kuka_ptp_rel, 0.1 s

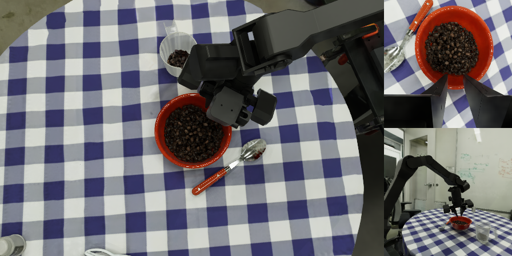R joints -8 116 90 -44 -6 -56, 464 -43 110, 37 7 -93, 71 -66 24, 21. Camera 580 165 903, -7 -22 -97, -95 32 0

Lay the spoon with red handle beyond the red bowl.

PTP_REL {A1 4.59, A2 -0.09, A3 -1.37, A4 2.90, A5 3.62, A6 8.34}
GRIP(21.1)
